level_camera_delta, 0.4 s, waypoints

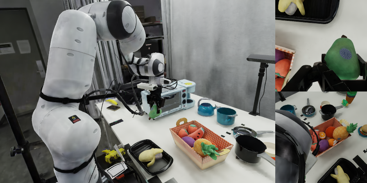R 51 432 829, -15 97 -17, -62 4 78, 53. Camera 614, -4 33 94, 99 13 0

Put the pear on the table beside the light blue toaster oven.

R465592537500505508460
